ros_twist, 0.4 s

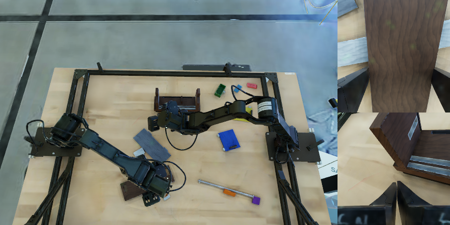R 123 68 40, 55 56 -62, 41 -83 -38, 0. L -163 108 19, 2 -5 -100, -92 -38 0, 70. Camera -311 15 1023, 42 1 -91, 2 -100 0

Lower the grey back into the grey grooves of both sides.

right_twist: {linear: {x: 0.000, y: 0.000, z: 0.000}, angular: {x: 0.00, y: 0.00, z: 0.00}}
right_gripper: {position: 0.000}
left_twist: {linear: {x: -0.012, y: 0.031, z: 0.055}, angular: {x: 0.00, y: -0.04, z: -0.56}}
left_gripper: {position: 0.056}
